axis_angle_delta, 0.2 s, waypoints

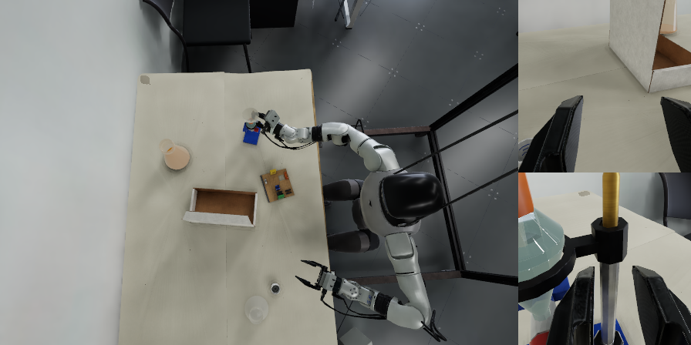R 388 -414 97, 79 -60 -10, -61 -80 1, 23. L 285 180 142, 87 -49 -11, -49 -87 0, 49. Camera 417 89 1143, -2 -25 -97, -100 10 0

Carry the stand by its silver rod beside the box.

right position: 0.2 0.3 -0.1; rotation: 0.06 0.19 0.98 0.7; gripper: 2.3
left position: 0.0 0.0 0.0; gripper: 5.0
